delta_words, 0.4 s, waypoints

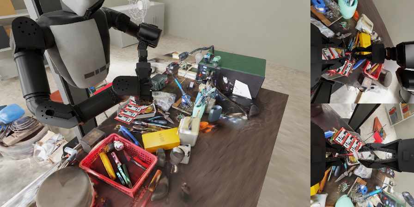R -56 602 771, -4 78 63, 100 0 6, 8. L -58 555 821, 4 81 -59, -100 0 -7, 28. Camera 733, 0 61 79, 100 -1 0

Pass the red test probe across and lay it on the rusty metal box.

R left 8 up 4 away 6 tipaway 5 cw 2 tipright 1 close 8 L left 2 away 1 tipaway 0 close 1
